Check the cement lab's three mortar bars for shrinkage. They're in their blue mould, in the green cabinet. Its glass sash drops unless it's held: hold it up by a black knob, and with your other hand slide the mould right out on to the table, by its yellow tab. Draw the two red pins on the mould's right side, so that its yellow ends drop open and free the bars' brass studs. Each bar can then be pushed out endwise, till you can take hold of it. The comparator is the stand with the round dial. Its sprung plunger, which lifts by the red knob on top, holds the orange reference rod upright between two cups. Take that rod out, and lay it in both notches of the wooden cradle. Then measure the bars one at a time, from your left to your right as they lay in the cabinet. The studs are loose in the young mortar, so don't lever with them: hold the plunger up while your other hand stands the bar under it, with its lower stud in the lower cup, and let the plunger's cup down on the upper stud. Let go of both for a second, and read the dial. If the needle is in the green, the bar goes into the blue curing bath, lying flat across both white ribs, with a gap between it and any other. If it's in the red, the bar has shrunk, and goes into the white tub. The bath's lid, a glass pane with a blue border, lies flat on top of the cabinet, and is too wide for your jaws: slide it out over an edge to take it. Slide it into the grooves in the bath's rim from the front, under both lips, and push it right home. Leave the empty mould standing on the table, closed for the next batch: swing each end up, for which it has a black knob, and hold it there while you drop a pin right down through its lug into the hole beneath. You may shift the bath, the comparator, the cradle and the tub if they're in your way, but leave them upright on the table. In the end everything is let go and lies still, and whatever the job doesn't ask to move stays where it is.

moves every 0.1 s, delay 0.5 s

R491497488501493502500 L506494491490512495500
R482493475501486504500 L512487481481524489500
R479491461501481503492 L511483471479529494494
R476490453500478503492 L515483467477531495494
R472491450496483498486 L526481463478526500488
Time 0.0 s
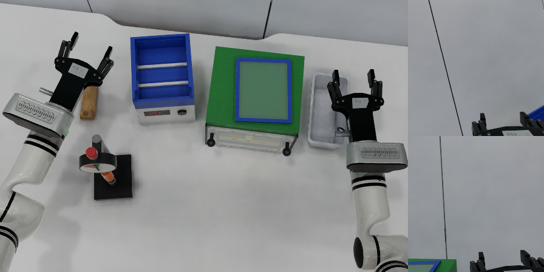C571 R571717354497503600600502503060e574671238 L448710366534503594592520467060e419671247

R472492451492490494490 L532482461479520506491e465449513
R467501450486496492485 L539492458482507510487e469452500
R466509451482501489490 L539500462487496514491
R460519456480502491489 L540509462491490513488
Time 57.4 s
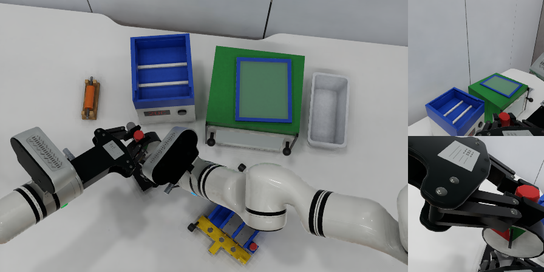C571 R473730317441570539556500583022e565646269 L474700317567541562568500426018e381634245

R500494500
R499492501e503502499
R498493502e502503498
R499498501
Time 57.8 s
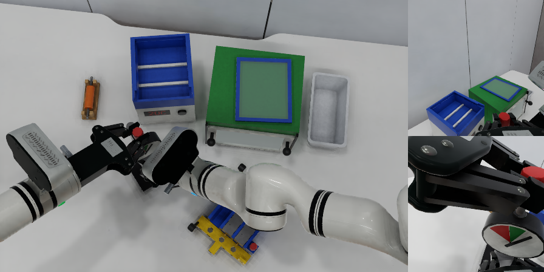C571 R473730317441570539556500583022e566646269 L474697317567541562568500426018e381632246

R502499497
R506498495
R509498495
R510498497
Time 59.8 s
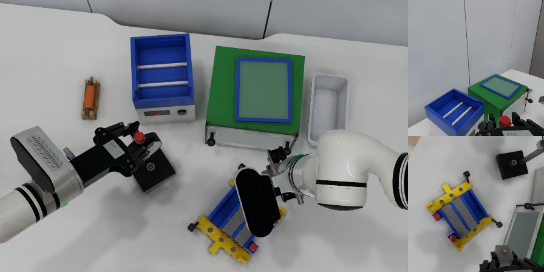C571 R536719307495597524455476586022e578605272 L474699316568540561567499426032e381635243

R519521534508469489490 L506561492505486493500
R512522524507475491490 L514561501495490499500
R503515510503486496490 L514557511485493506500
R500505503501497500490e508514495 L517557513477495510500
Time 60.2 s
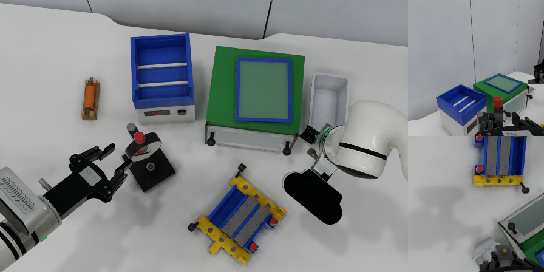C571 R555722323507595531413490548022e581609271 L463704306560529574577504436032e383640232

R497499502e509512495 L516541514482496505500
L516530511489496501500
L508516507495497501500
R497499502 L506504502498498498500
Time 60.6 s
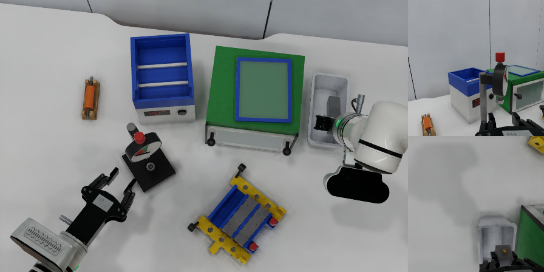C571 R562730333507591541401501514022e584618270 L465731306547532582586503449032e396662225

R497498502
R498499501
hold
hold
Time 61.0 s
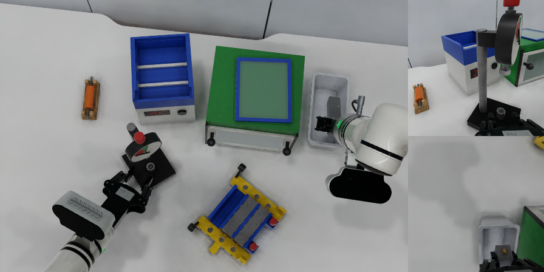C571 R562730333506591541401501514022e586621269 L470744311540550577589501454032e403667223

hold
hold
R501513505 L503504507
R501526510 L506509513
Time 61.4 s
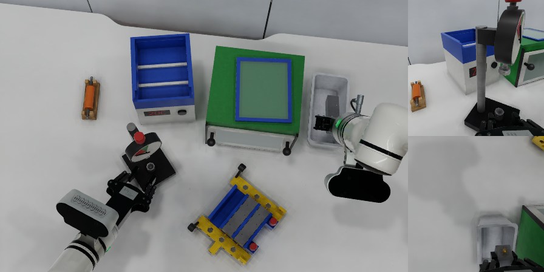C571 R561730334506591541401500513022e586622269 L471744311540550577589500454032e405668224

R500532506 L509509517
R499531502e492535495 L510509517
R499524500e497531492 L507505511
R502519497 L504500504
R501510497499501500514 L501500501500500501468
R500503500499501500506 L500500500500500500468
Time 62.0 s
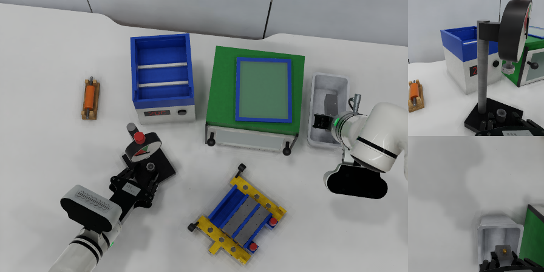C571 R562737337506591542401501513022e584628269 L472747314540550577589500454032e407670227

L501500499499500499480
L500500499499501500484
L501500500500500500484
L500500500500500500484
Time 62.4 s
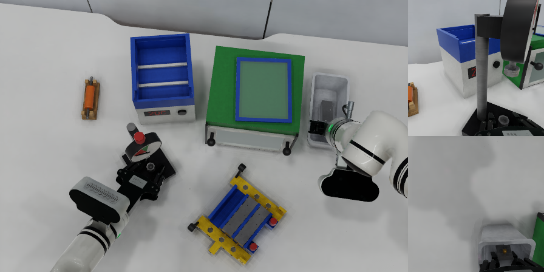C571 R562744337506591541401501513023e582636268 L474748317539550577589501454020e409671230

hold
hold
hold
hold
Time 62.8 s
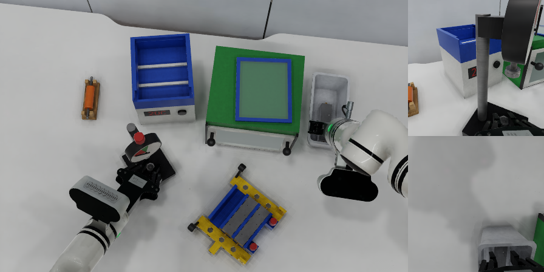C571 R562745337506591541401501514027e581637268 L474748317540550577589500454017e409671230

R499493499 L493500497500505500490
R499487497 L487500494500511500490
R501482498 L480501494501514502490
R503481499e515496494 L477500496502514503490
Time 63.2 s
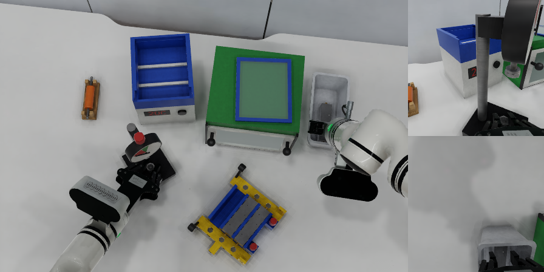C571 R562745337506591540401501514027e582636268 L474748317540550577589500454017e407670232

R502476498e517495493 L475500498502514503490
R504476492 L476500498502514503490
R504484496 L477500497502513503490
R503493502 L478500496502513503490e496489515
R502498501 L479500496501514502490e499493511
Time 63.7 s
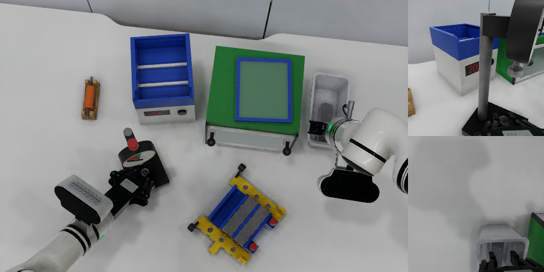C571 R560738336506591541401500513027e584633268 L470748313553550569580497440017e401663241

R501499501 L479500496501514502490
L486500499502508502517
L494500501501502501517
L499500500500500500514
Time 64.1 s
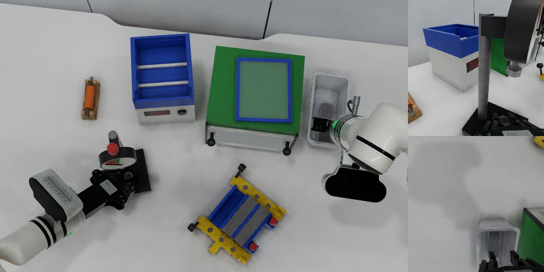C571 R561732334506591540401501514027e588630266 L462748311565550558567498426017e397657251

hold
hold
hold
hold
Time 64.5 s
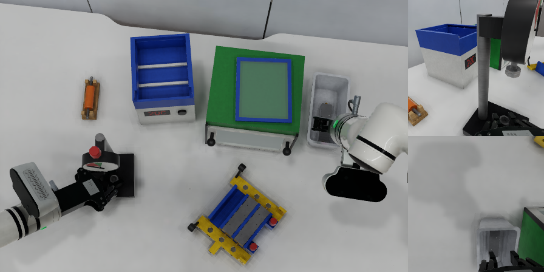C571 R561732334506591540401501514027e588630266 L456748310570550550558500419030e398655254

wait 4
L494495496
L488491491
L483490489
L484490489
L492488487490487494500e479486475
L499487485481474488500e475483462
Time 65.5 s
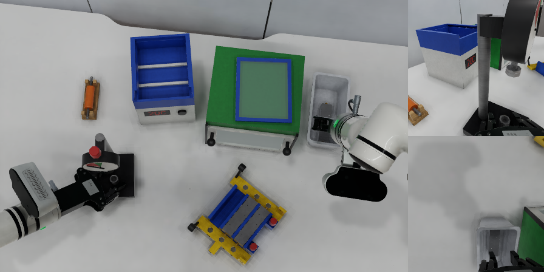C571 R561732334506591540401501514027e588630266 L456747310571550550558500418032e397654253

L505484480476470483496
L509484479474470480500
L516482479474472479492
L520482479473474477494
